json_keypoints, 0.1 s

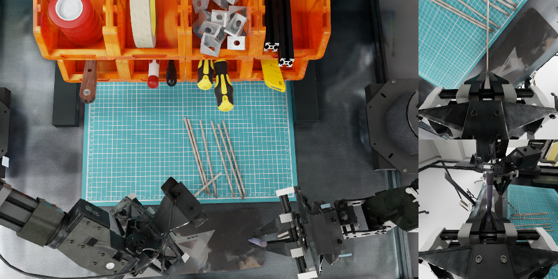R -219 -106 106, -19 91 -37, 98 20 -1, 7. L -190 66 43, 19 -20 -96, -76 -65 -1, 3. Camera -167 8 791, 19 -5 -98, -3 -100 5
{"right": {"points": [-196.3, -215.5, 151.0, -232.1, -109.1, 106.5, -205.4, -103.7, 106.3]}, "left": {"points": [-212.5, 89.2, 158.9, -199.0, 58.0, 43.3, -181.2, 73.2, 43.6]}}

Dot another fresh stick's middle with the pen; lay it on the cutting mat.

{"right": {"points": [-196.5, -218.2, 151.6, -230.1, -111.5, 107.2, -210.6, -107.2, 107.0]}, "left": {"points": [-207.1, 67.9, 164.1, -187.3, 39.5, 48.8, -175.1, 55.3, 48.7]}}
